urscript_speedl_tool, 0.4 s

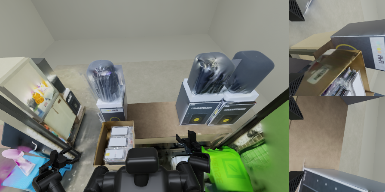R 301 1038 462, -21 56 80, 96 -3 28, 103. L -597 1064 327, 38 58 72, 88 1 -47, 104. Camera 1329, -2 75 66, 100 3 0

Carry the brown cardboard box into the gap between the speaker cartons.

speedl(in_tool([0.047, -0.081, 0.038, 0.20, -0.19, 0.20]), a=5) # right
rq_move(182) # right
speedl(in_tool([0.040, 0.037, -0.001, -0.03, 0.00, -0.17]), a=5) # left
rq_move(177) # left
